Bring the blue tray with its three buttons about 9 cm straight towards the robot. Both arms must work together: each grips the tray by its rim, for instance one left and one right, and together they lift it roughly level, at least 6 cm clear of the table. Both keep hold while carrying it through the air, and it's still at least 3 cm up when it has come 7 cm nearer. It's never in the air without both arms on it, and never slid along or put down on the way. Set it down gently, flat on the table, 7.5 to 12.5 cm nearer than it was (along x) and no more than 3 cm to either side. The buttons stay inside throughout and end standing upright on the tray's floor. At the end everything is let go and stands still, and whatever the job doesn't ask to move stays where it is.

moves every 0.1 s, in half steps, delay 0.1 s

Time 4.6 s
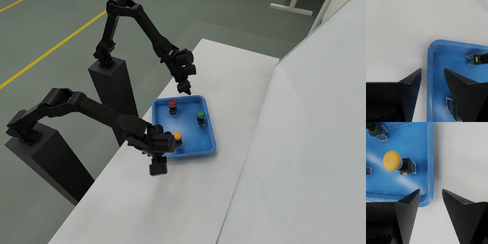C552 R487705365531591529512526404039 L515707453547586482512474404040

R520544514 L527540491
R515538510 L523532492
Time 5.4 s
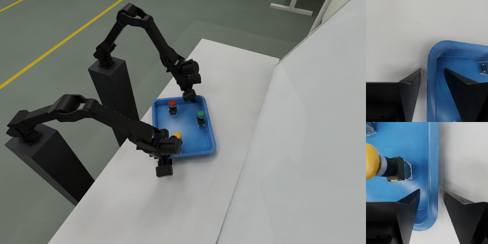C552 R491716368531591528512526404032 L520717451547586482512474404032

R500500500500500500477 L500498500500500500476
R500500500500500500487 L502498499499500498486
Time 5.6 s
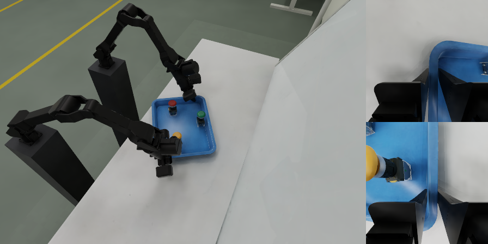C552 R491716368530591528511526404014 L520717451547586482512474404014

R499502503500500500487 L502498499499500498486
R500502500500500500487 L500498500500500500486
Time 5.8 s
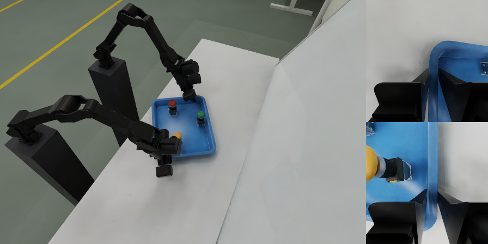C552 R491716368530591528511526404014 L520718451547586482512474404014

hold
hold
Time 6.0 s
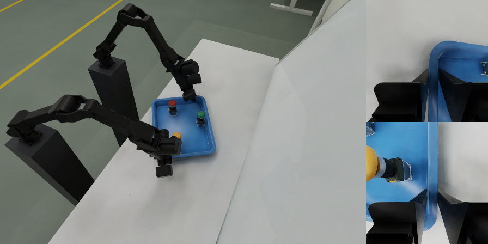C552 R491716368530591528511526404014 L520718451547586482512474404014

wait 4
L503496498
hold
hold
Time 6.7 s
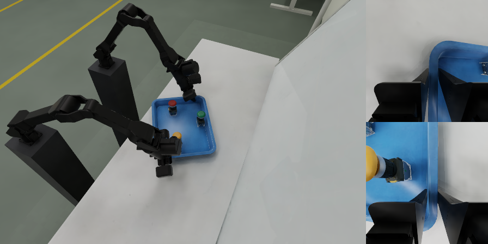C552 R491716368530591528511526404014 L520717451547586482512474404014

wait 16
R498492501 L503488501
R498484501 L498484501
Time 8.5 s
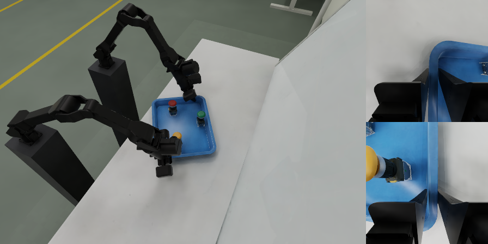C552 R491716368530591528511526404014 L521717451547586482512474404014

R500464500 L497464499
R500448500 L497452499
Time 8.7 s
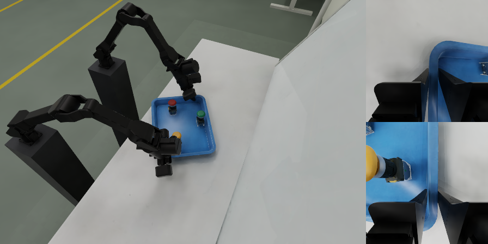C552 R491715368530591528511526404014 L520715451547587482512474404014

R496438500 L495442503
R495434503 L492438502
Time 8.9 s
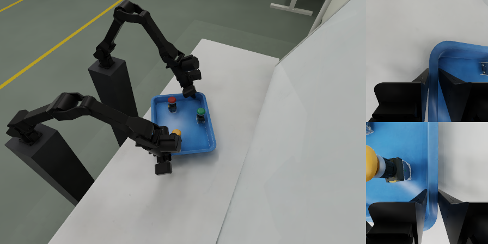C552 R490710368530591528511526404014 L520710451547587482512474404014

R491438505 L486444504
R485446506 L483452507
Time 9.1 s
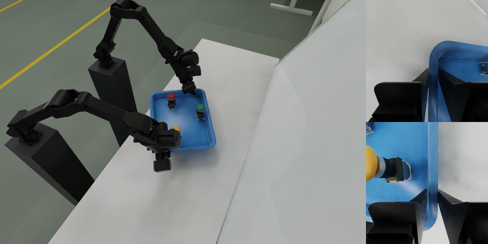C552 R490704369530591528511526404014 L519704451547586482512474404014

R482460505 L482464508
R483470507 L483474510
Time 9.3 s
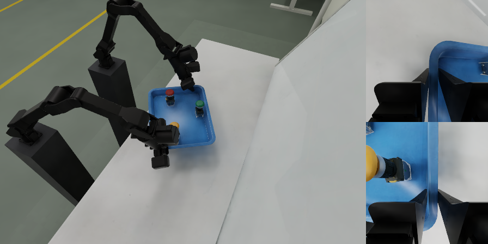C552 R488699369530591528511526404014 L518699452547586482512474404014

R491482501 L491486505
R497492502 L497496502
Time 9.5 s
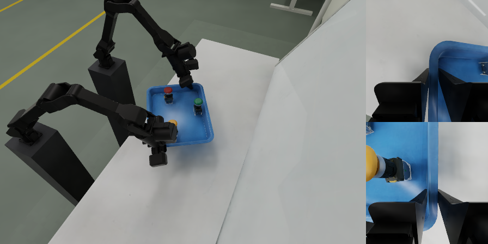C552 R487697370530591528511526404014 L516697453547586482512474404014

R500496500
R502494499
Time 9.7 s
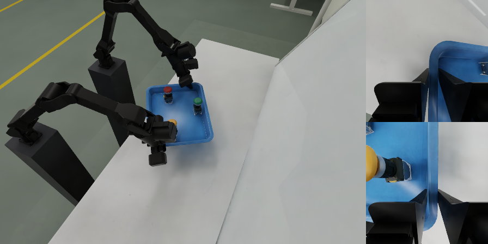C552 R486697370530591528511526404014 L516697453547586482512474404014

R502496499
R504494500
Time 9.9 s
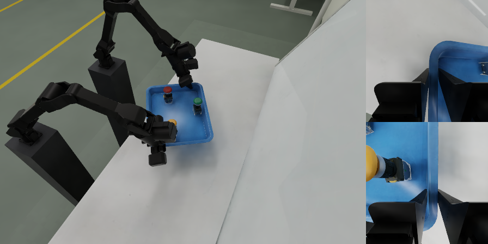C552 R486697370530591528511526404014 L516697453547586482512474404014

R502496499
R501496497
R502494496
R502496499
R504494500
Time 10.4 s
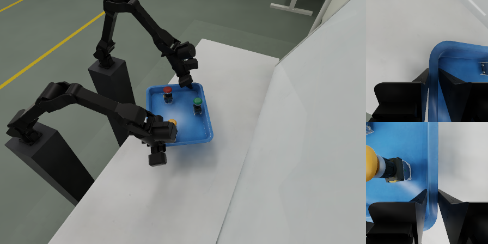C552 R486697370530591528511526404014 L516697453547586482512474404014

R502494499
R501494497
R503496501
R503492498
R503494501
R502496499
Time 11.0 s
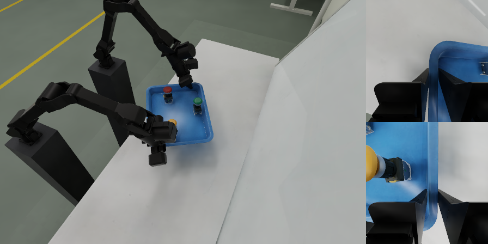C552 R486697370530591528511526404014 L516697453547586482512474404014

R502494499
R501494502
R503492498
R503494498
hold
R502496499
R502494499
R502494499
R493494504 L492500507
R482494508 L482498508
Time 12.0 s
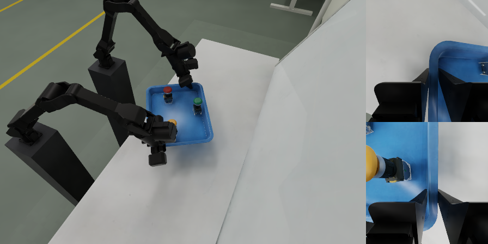C552 R486697370530591528511526404014 L515697453547586482512474404014

R467498514 L466502517
R457500518 L456506523
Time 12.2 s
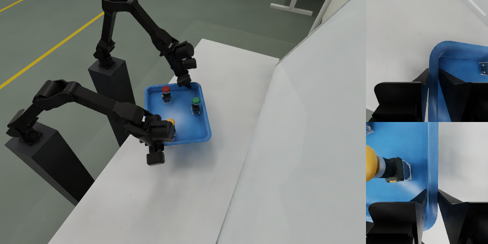C552 R483696371530591528511526404014 L513697454547586482512474404014

R452514521 L451520523
R455522521 L450530522
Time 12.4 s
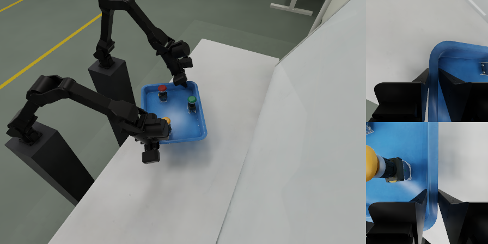C552 R479697373530591528511526404014 L508698456547586482512474404014

R461534516 L458542519
R469544513 L466548517
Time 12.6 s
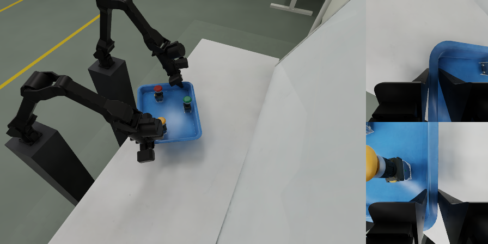C552 R474700375530591528511526404014 L503701458547586482512474404014

R480552509 L476556511
R490552506 L486556508
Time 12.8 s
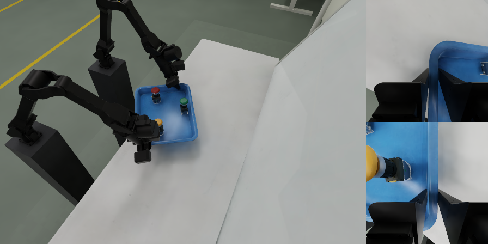C552 R471705377530591528511526404014 L500706459547586482512473404014

R496546500 L493550504
R502538499 L498542501
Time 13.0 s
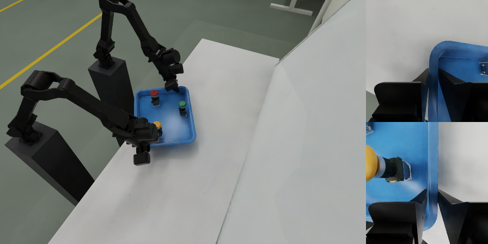C552 R469711377530591528511526404014 L499711460547586482512473404014

R502526499 L500530500
R504518500 L500522500
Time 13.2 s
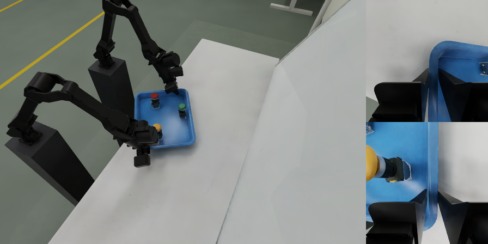C552 R469714377530591528511526404014 L499715460547586482512473404014

R503508498 L500514500
R502506499 L498512501
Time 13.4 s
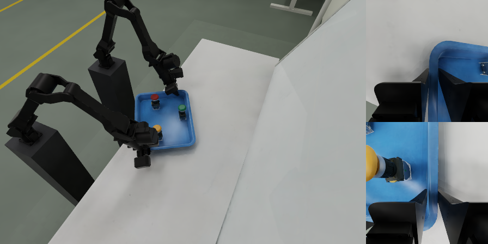C552 R469716377530591528511526404014 L499717460547586482511473404014

L499506498
hold
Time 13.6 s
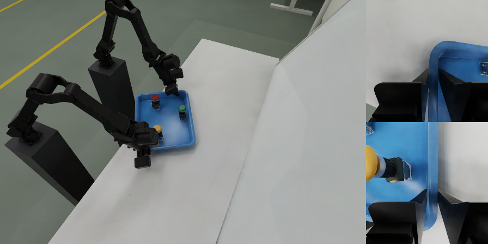C552 R470716377530591528511526404014 L499717460548586482511473404014

hold
hold
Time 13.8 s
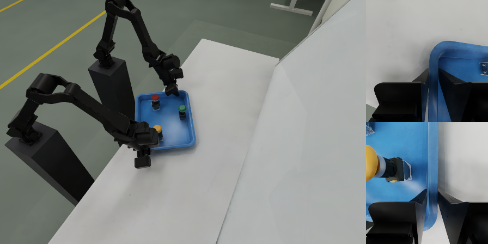C552 R470716377530591528511526404014 L499717460548586482512473404014

L497502502
hold
L496504500
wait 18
R502500499500500500527 L501500502501500502526
R500502500501500502527 L503500501501500502526
R502500499502500499524 L501500502500500500524
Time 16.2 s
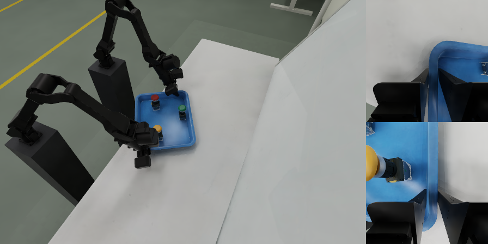C552 R470716377530591528511526404027 L499718460547586482512474404026

hold
hold
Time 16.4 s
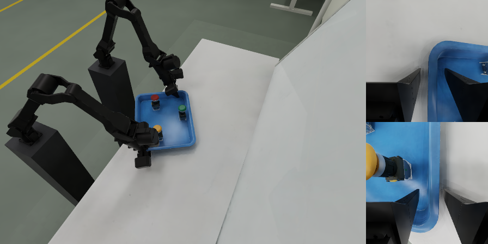C552 R469717378530591528512526404041 L499717460547586482511474404041

R503496498
L498502504
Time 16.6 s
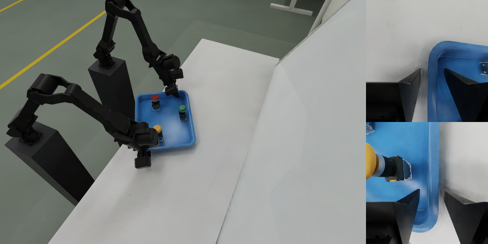C552 R469717378530591529512526404040 L499718460547586482511474404040

hold
R497486495 L494486501
R491472489 L489476504
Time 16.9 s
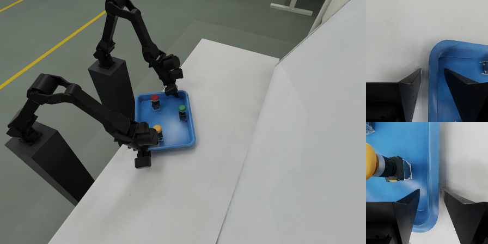C552 R469716378530591529512526404040 L499717460547586482511474404040

R484448484 L475454509
R476434479 L467438514
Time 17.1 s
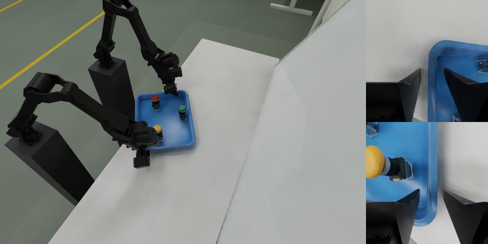C552 R468713376531591529512526404040 L497714461547586482511474404040

R471418477 L461420516
R471412477 L458414515
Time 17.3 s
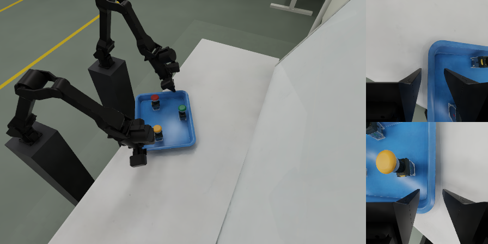C552 R466705374531591529512526404040 L493707462547586482511474404040

R475416480 L461420516
R477420481 L469424513
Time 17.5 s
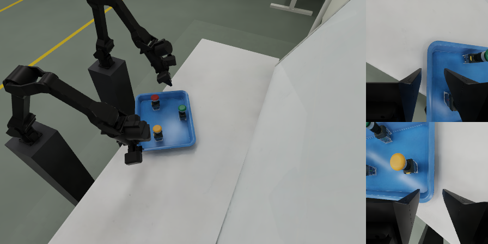C552 R463697372531591529512526404040 L490699463547586482511474404040

R485440486 L478444510
R490458490 L485460506
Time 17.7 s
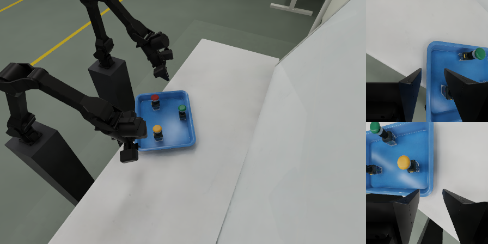C552 R462689370531591529512526404040 L487692465547586482511474404040

R494482497 L493480504
R499492498 L499492503
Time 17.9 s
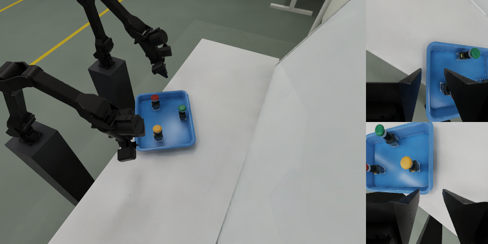C552 R461686369531591529512526404040 L485689465547586482511474404040

hold
hold
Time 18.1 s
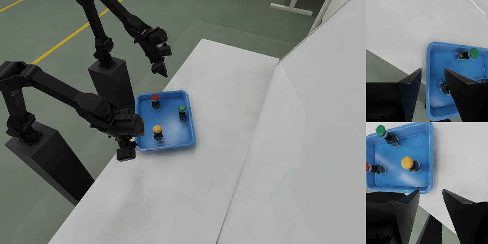C552 R461685369531591529512526404040 L485688465547586482511474404040

hold
hold
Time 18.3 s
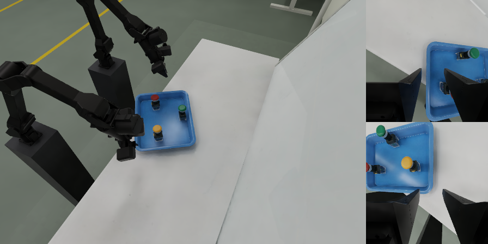C552 R461685369531591529512526404040 L485688465547586482511474404040

hold
hold
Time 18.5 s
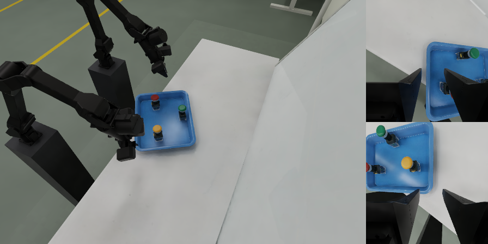C552 R461685369531591529512526404040 L485688465547586482511474404040

hold
hold
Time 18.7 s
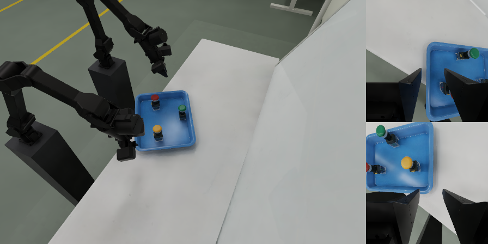C552 R461685369531591529512526404040 L485688465547586482511474404040

hold
hold
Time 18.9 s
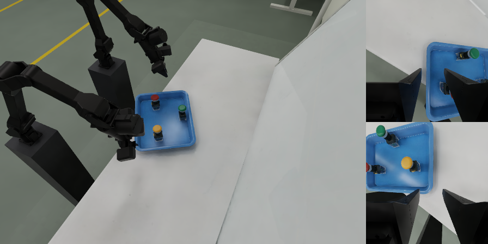C552 R461685369531591529512526404040 L485688465547586482511474404040

hold
hold
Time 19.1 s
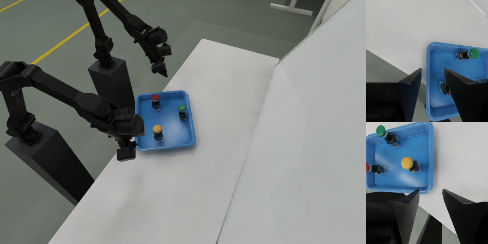C552 R461685369531591529512526404040 L485688465548586482511474404040

hold
hold
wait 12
done
